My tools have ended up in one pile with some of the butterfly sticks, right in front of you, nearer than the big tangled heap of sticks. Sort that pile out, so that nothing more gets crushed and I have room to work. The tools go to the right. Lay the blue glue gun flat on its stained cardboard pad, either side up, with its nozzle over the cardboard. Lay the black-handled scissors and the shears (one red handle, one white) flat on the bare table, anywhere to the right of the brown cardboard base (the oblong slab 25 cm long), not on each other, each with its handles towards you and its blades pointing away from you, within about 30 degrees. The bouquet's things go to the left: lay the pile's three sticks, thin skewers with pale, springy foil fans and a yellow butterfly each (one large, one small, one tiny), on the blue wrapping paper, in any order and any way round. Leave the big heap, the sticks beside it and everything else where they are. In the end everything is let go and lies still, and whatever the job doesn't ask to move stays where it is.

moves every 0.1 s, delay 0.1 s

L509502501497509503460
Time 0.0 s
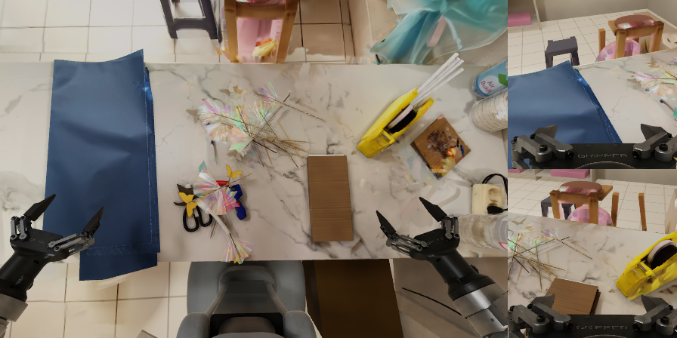C582 R584633250476558577596503528102e579594105 L416630254521557579596502473102e411584106

L517505501494518507460
L522506502492526510460
L526508501491530511460e420466546
L527508502492530512460e422461557
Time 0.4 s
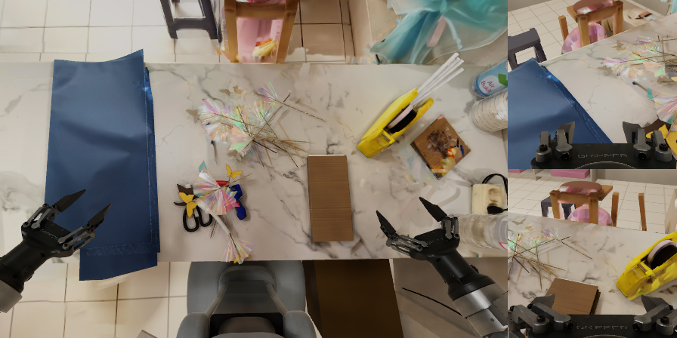C582 R584633250476558577596503528102e579594105 L426632254538569562580509441048e391578118

L530509501491529512466
L531510502492527511482
L531509504494526510493
L532510502495523509500e465460578
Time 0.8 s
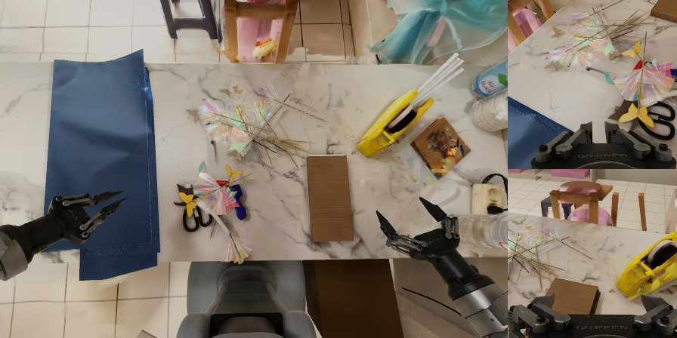C582 R584633250476558577596503528102e579594105 L438635255546580539553511416015e369565142

L533509502495520508500e474454581
L532510499495514505500
L528509501497509503500
L527509500496504502500
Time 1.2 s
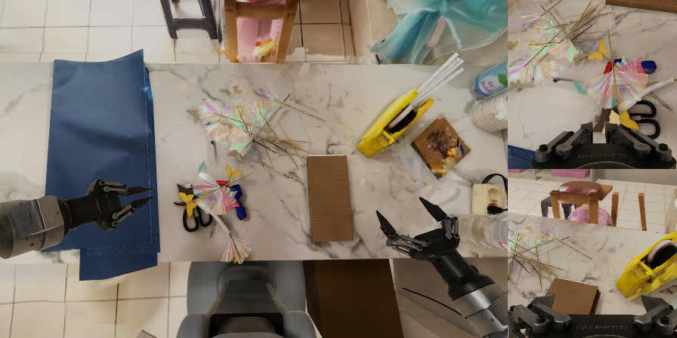C582 R584633250476558577596503528102e579594105 L453639256546586522528509405015e360547176

L527508501496500501500
L528510500495497501500
L531511500495495502500
L532509503495495504500
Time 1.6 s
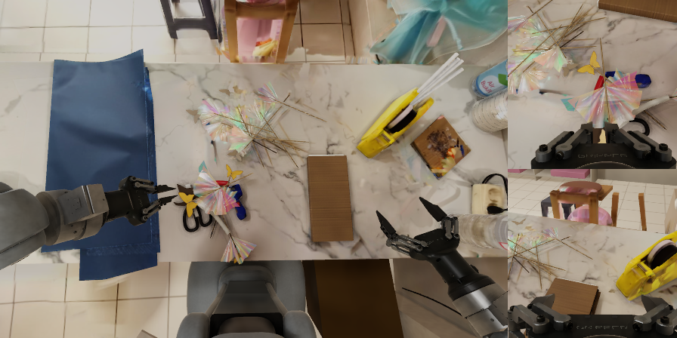C582 R584633250476558577596503528102e579594105 L463642257545588518532504405015e363535197

L534509501495495504500
L529507502497496504500e533480557
L524507501497497505500e535478550
L510504502499499504500
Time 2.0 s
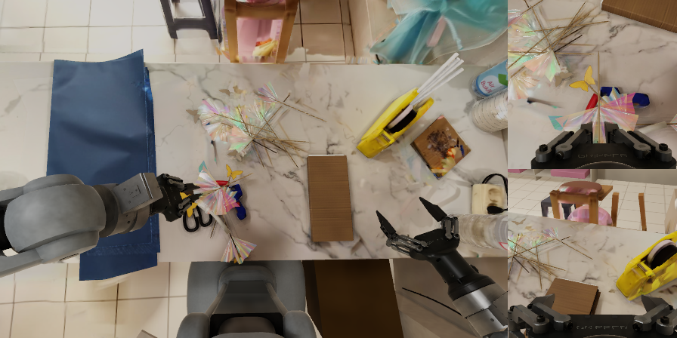C582 R584633250476558577596503528102e579594105 L476645257538591516539499408015e373528220

L503501501
hold
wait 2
L516506506
L532512512
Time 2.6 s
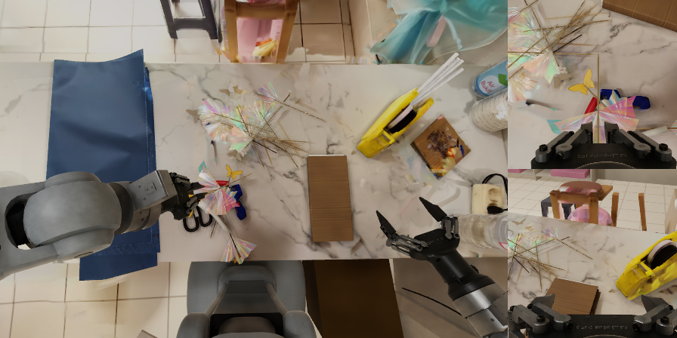C582 R584633250476558577596503528102e579594105 L480647258536592515540500408015e382526230

L546517519e551499551
L549522523500501500500e559502551
L536526518
L522527513
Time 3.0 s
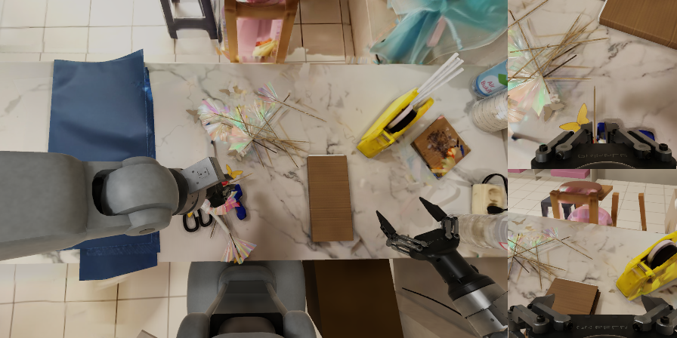C582 R584633250476558577596503528102e579594105 L498655265536592515539500408015e398528246

L511522507
L508515506e517504510
L504507504e511498506
L501503501
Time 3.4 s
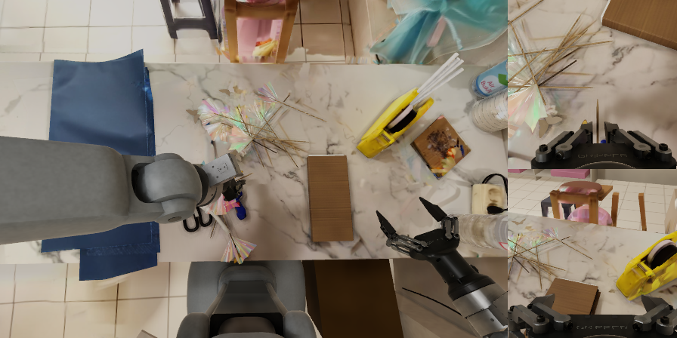C582 R584633250476558577596503528102e579594105 L501662267536592515539500408015e405532251

hold
hold
hold
L501499500500500499485
L501499500500500499485
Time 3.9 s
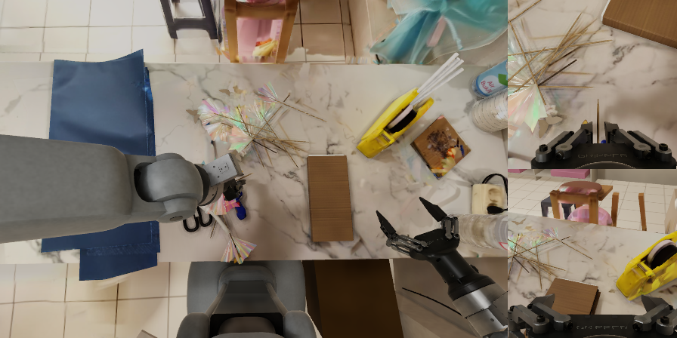C582 R584633250476558577596503528102e579594105 L501662267537592515539500408007e406531251

L499493500500500500493
L499486500
L501476500e499477495
L502469500e499471493
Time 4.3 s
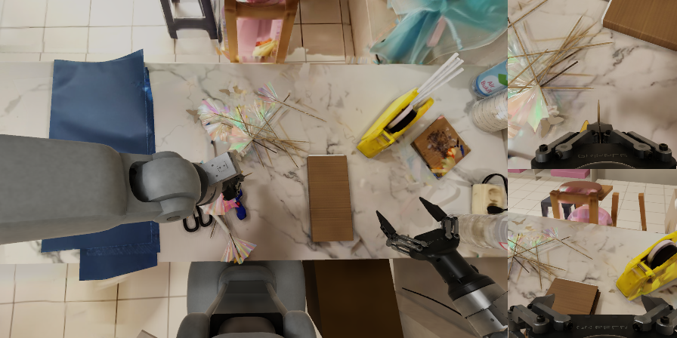C582 R584633250476558577596503528102e579594105 L501659267536592515539500408002e405528250

L501465500
L500464498
L501477499
L502492499e502490498
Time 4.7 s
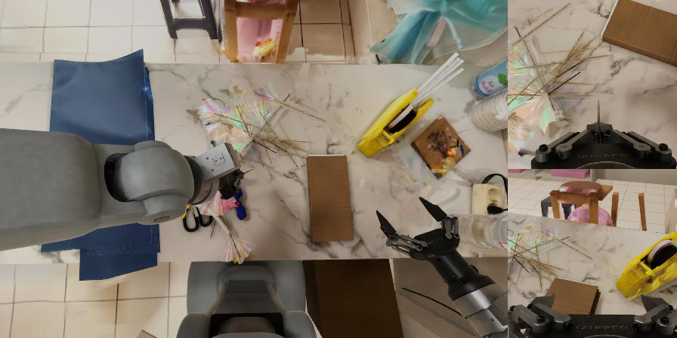C582 R584633250476558577596503528102e579594105 L501645268536592515539500408002e404518247

L500500498e504495500
hold
hold
hold
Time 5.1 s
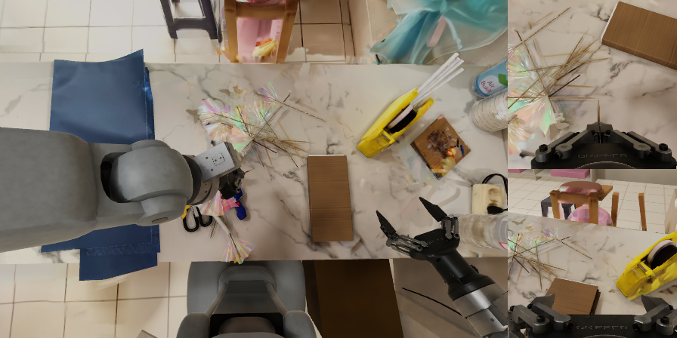C582 R584633250476558577596503528102e580593105 L501645267537592515539500408002e404517246

R494501499498491495460 L483502503499500501498
R487503498495483491460 L465505507498499503498
R483504498494475487460 L447508514497496505498
R480505497493471485460e579468530 L440508515497495505498e483485481
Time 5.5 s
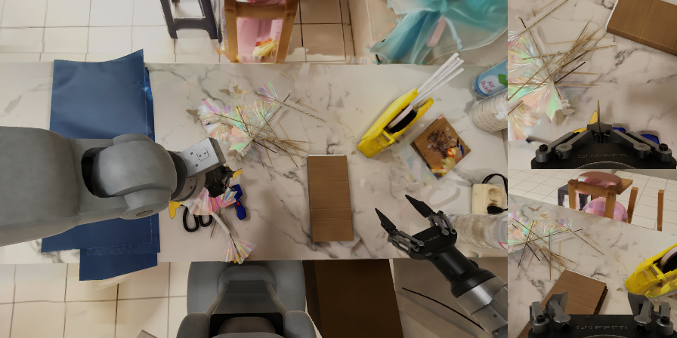C582 R580633250469564570590497543067e591590109 L492646269534593513540498408002e400515243

R478506496493469484469e580462540 L435508517498494505498e485484480
R474507494494468484482 L435508517498495505498
R474507494495468485494 L436509516497494505498
R472505494495467486500 L435509517497493506498
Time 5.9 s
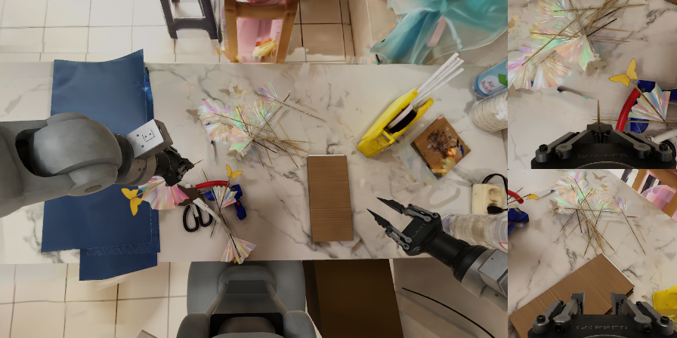C582 R569636248458579544556484582031e623575128 L463650275526596510547497412002e393510235

R471506494497468488500 L436508517498493505498e493492489
R469507494498470489500 L435507517498493505498e496491491
R470508492497477493500e531451570 L433508516498493506498
R471507492497482497500e521443568 L435509518498492506498
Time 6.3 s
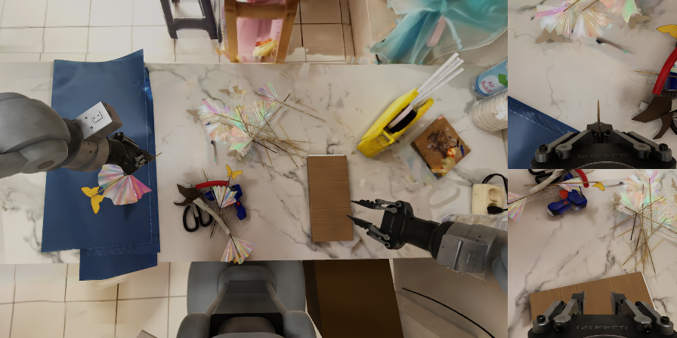C582 R557638246456586525520482596030e638561151 L441653280519598508554497416002e389509231

R476508493497490499500 L439520516499492506498
R481508494498495500500 L444530515500493505498
R478508494497499502500 L465539506499497503498e504523517
R473509493495502503500 L484541504e508526520
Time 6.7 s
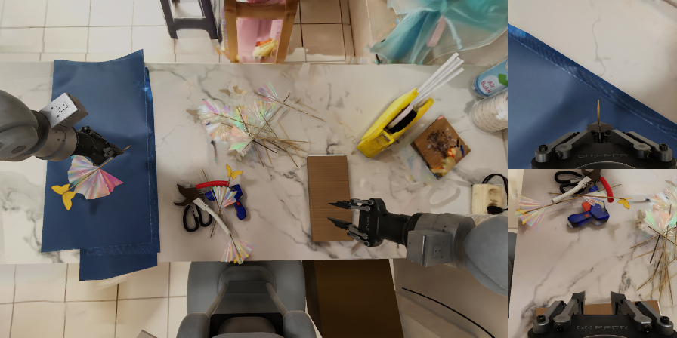C582 R547640245452586517509485598030e643541175 L419663285511599508561499421002e388514232

R467511493493505503500 L496531501
R461511494493508503500 L497521501
R460512493493509501500 L500509503
R459511492492508500500 L501503502
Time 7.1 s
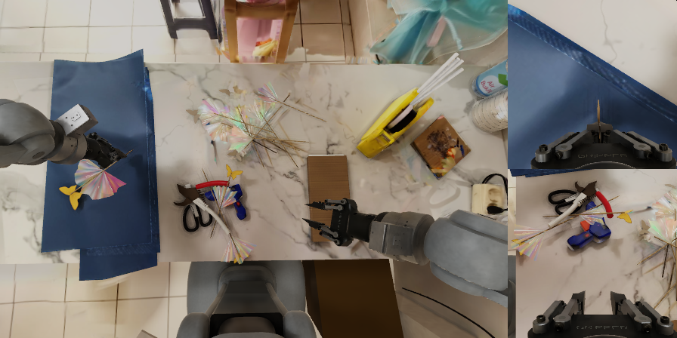C582 R533644244450585516521494598030e638531199 L416674285510599507561499421002e390521237

R460510492493507498500 L501500502
R462510494494507496500
R462508492495505496500e459502560
R462508493496505495500e452500559
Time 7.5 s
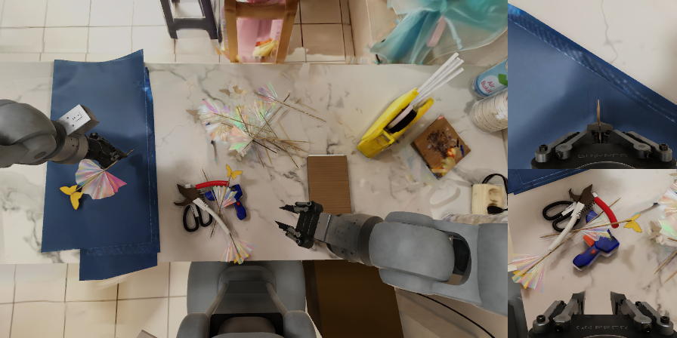C582 R516648242456589513535504593030e625534225 L417674285510599507561500421002e390521237

R465508495496505494500
R464508495496504494500
R464507497497505493500e441503544
R464507497498506493500e434498541
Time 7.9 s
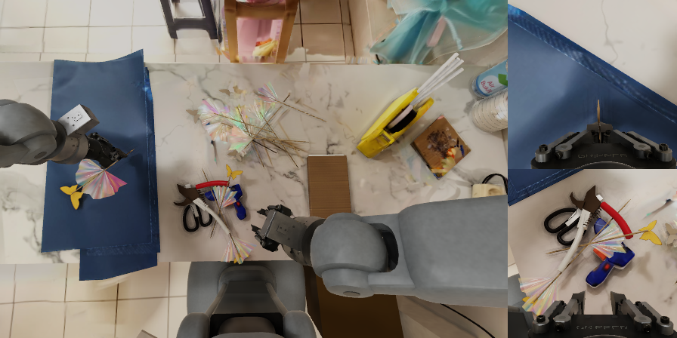C582 R502652240466594511545506589030e605536245 L417674285510599508561500421002e390521237

R465506498499506492500
R466506498498507492500
R469505497499507493500
R474504498499506493500e451506514
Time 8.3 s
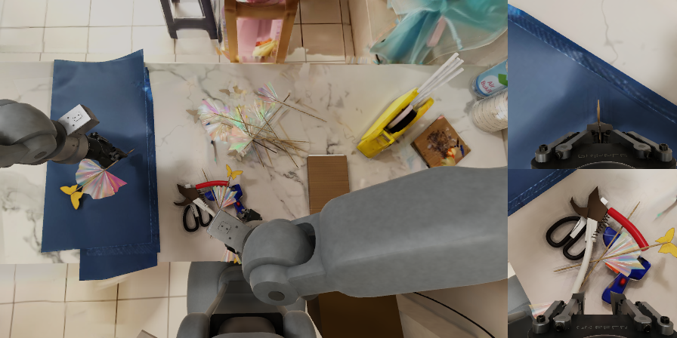C582 R492655239478597511554503584030e584537256 L417674286510599508561500421002e390521237

R484501498499503496500e471502507
R492499502
hold
hold
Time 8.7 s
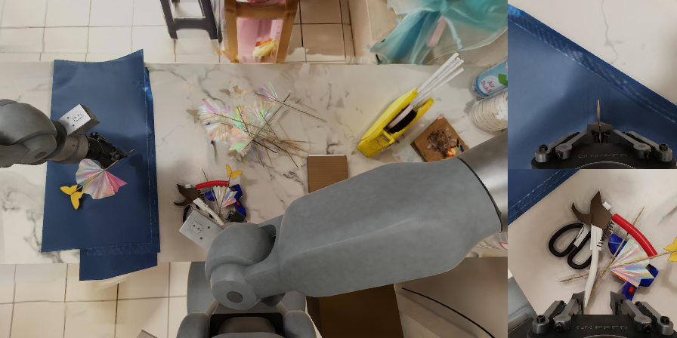C582 R487655238483598511557501582030e573538259 L417674286510599508561500421002e390521237

hold
R486511506500501500500 L500500500500500500515
R473522513500503500500 L500499500500500500515
R469534516500504501500 L500492500500500500512
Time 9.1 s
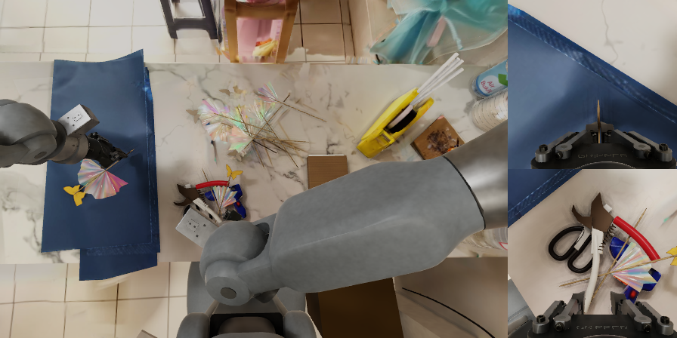C582 R483658240483598511558501581030e570541259 L417674286510599508561500421008e390521237

R471541516500503501500 L499485500
R484536510 L499472499
R493526505 L498462497
R498515502 L500459499
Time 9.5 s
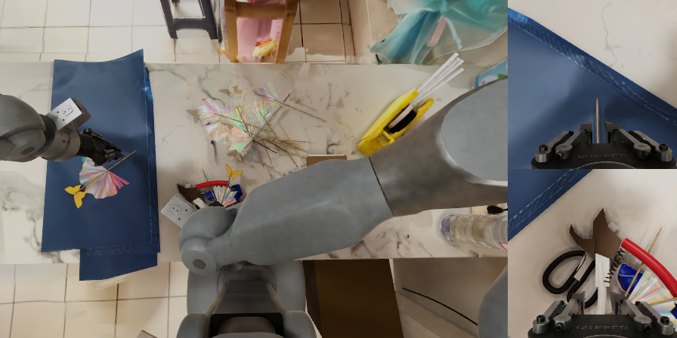C582 R474672245483598512561501579030e561551260 L417664286510599508561500421015e389515233

R500509501 L501461498
R500504501 L500478497
R500502500 L500494498e503493499
L498502496e504497502
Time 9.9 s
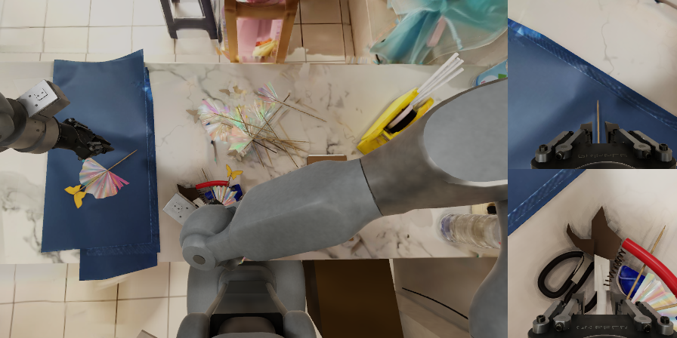C582 R474674245483598512561501579030e560553260 L417654287511599508561500421015e388507228

L499500498
hold
hold
hold
R500501500500500500470
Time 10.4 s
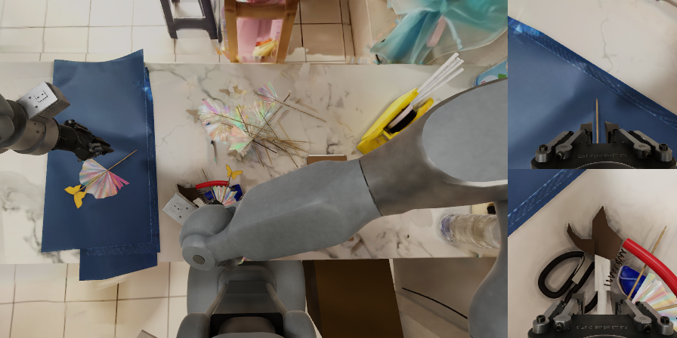C582 R473675245483598512561501579030e560553260 L417654286510599508561500421015e389507229

R500500500500500500470
R494496501500500500481
R488492503500500500486
R488473505500500500486
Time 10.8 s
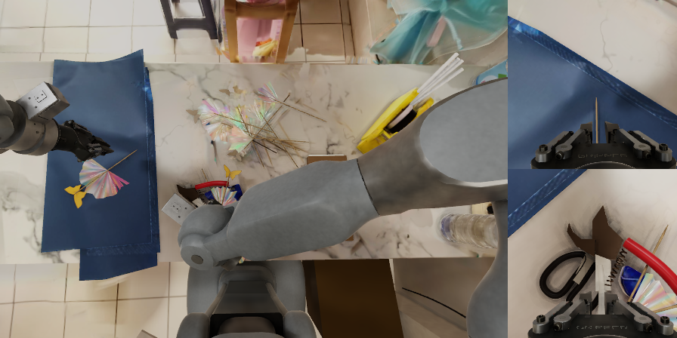C582 R472674245483598511561502579014e559552260 L417654286510599508561500421015e388507229

R491457506501500500486
R492450506
R495451503
R497469504
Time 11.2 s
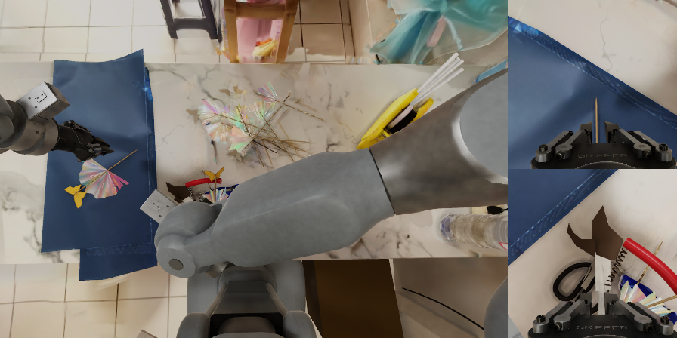C582 R470659246484598510561502579014e559545261 L417654286510599508561500421015e388507229

R498488504
R501498502
R501498501
R501498501
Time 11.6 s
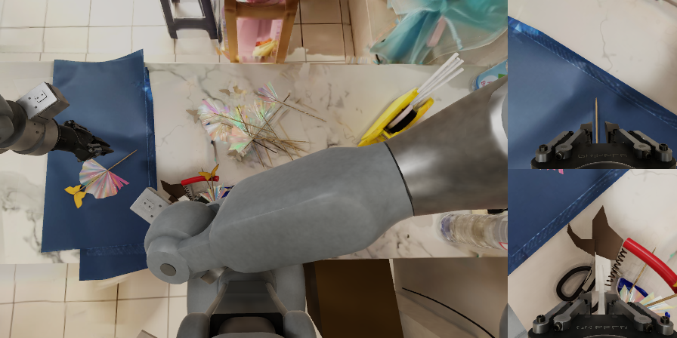C582 R469654246483598511561501579014e559541261 L417654286510599508561500421015e388507229

R501498502
R501498502
R501498502
R501498502
R501498502
R501498502
R500498502
hold
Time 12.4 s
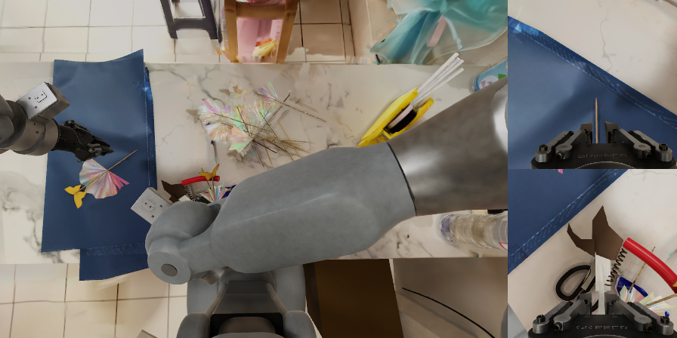C582 R469654246483598511561501579014e560541261 L417654286510599508561500421015e388507229

hold
hold
R498505507498500505490
R498511514495500510490
R502520515492501513490
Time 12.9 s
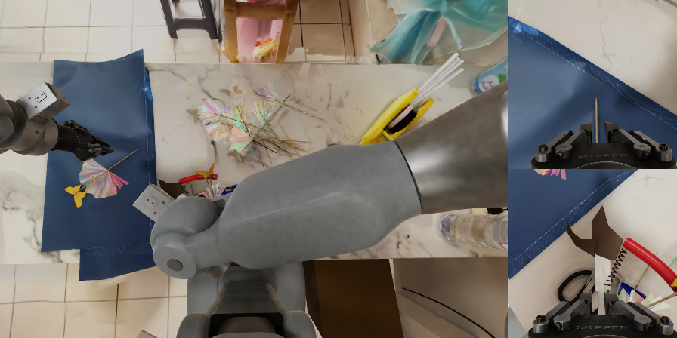C582 R468655248478597509560506580014e563542260 L417654286510599508561500421016e388507229

R503524511491501514490e534514495
R505528502492502512490e522510496
R505528498494501510490
R505527491495500507490
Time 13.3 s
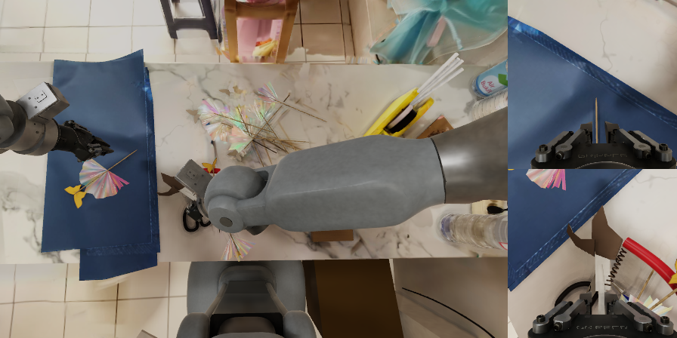C582 R468663252459591500557526578014e575548259 L417654286510599508561500421016e388507229

R505524491497501504490
R493513502e487500503
R483505513e476493506
R474499524
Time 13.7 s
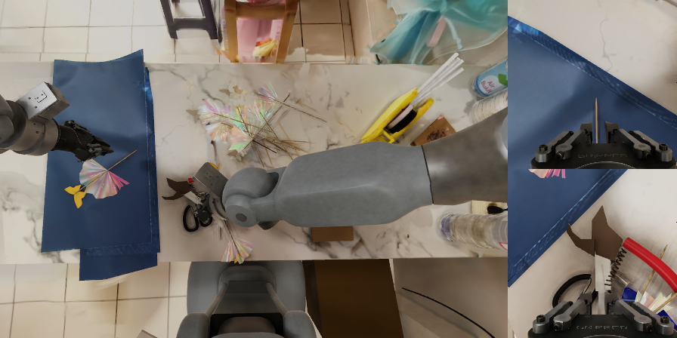C582 R467671251454589496556532576014e576552258 L417654286510599508561500421015e388507229

R473499525
R471498523
R473499521
R484500511
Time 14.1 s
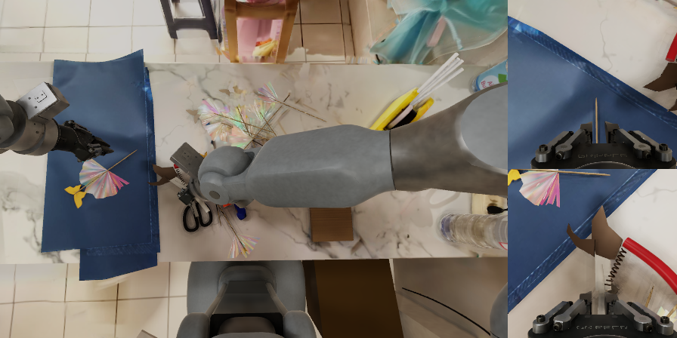C582 R457670260455589497556531577014e566551260 L417654286510599508561500421016e388507229

R493500504e492496501
R498501498e495496501
hold
hold
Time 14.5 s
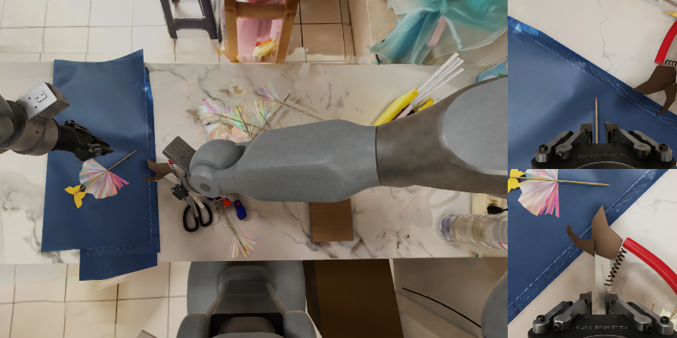C582 R455670262454589497556531577014e563551260 L417654286510599508561500421016e388507229

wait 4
R499503499499500501490
R499507498497500502490
R500511498497500502490
R501512499497500502490
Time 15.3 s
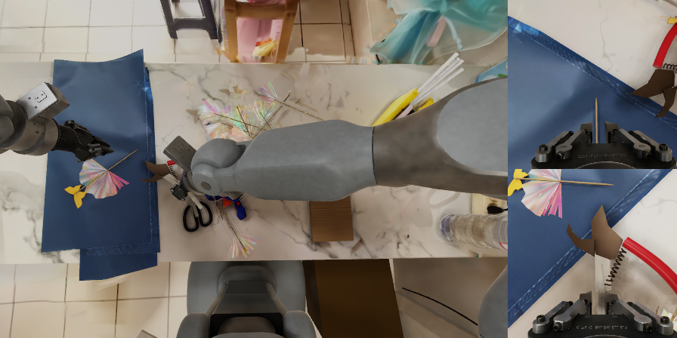C582 R454672261452588494554535576014e562553260 L417654286510599508561500421016e388507229

R490507499
R480503499e481503500
R472500497e479509499
R472500498
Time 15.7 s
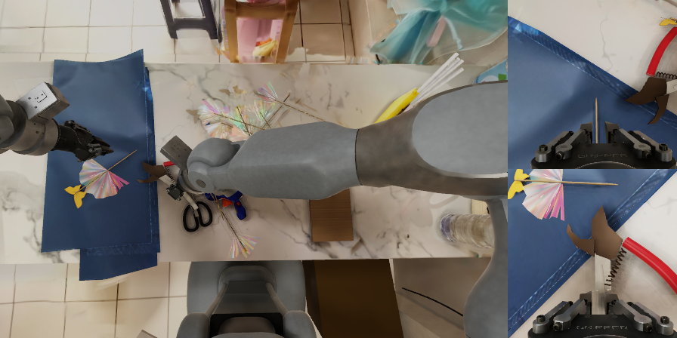C582 R447674261451587492554537576014e559557260 L417654286510599508561500421016e388507229

R484500500
R492499498
hold
hold
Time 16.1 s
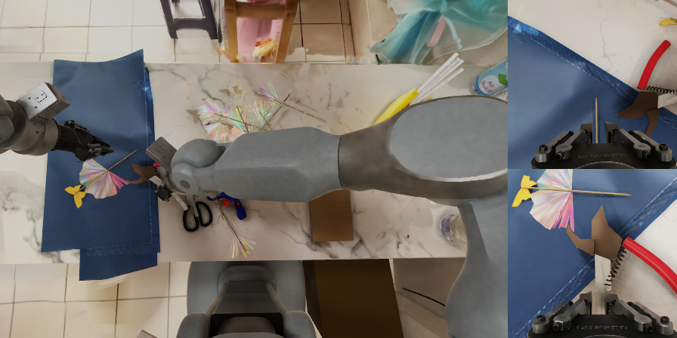C582 R443674261451587493554537576014e557559260 L417654286510599508561500421016e388507229

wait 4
R502482494501501499490
R503465489502501497490
R516452483501501497490e514455505
R533451480500503496490e525449503 Le509494506
R554465485500503495490 Le511493507
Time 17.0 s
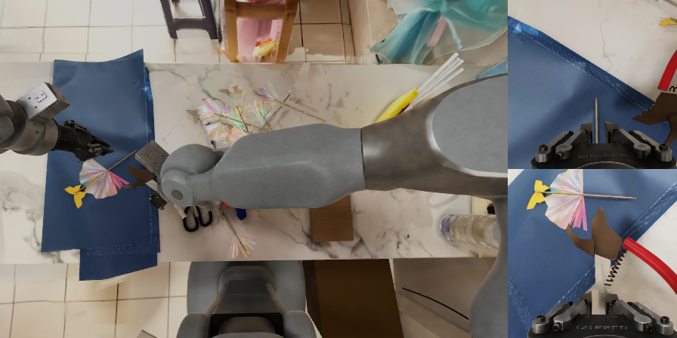C582 R450658255456590496560533573014e564549260 L417654285511599508562499421016e389506229

R561475486499502495490
R567488491499504495490 L510500499500510501500
R568495492500506495490 L522501498500520502500
R570501493500508495490 L533501497499529502500
